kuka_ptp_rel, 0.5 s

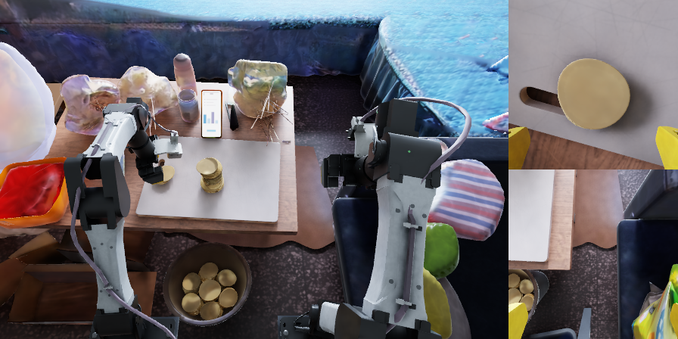R joints -13 77 97 -84 -5 -11, 272 -276 326, 45 -2 -89, -1 -100 2, 94. L joints 3 134 116 -71 9 78, 463 235 76, 4 -14 -99, -96 -27 0, 85. Camera -85 -40 880, 56 -3 -83, -1 -100 3

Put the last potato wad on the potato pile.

L: PTP_REL {A1 -0.10, A2 0.02, A3 0.04, A4 0.00, A5 0.03, A6 0.15}
L: GRIP(85.5)
